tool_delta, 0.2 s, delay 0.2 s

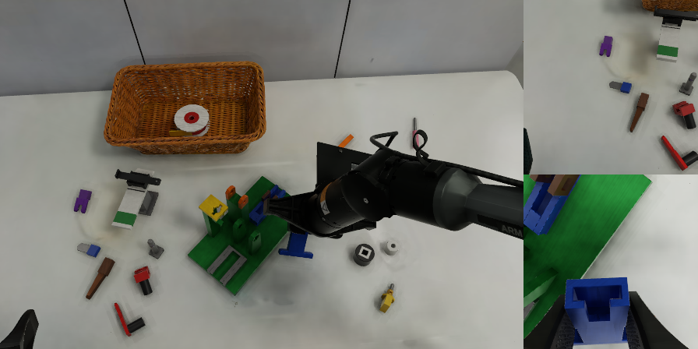R 64 593 270, -28 94 21, 96 29 -2, 28. L -296 448 87, -6 55 83, 100 2 7, 100. Camera 684, 0 85 52, 100 0 0

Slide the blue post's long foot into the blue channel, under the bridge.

R556487493509531467472
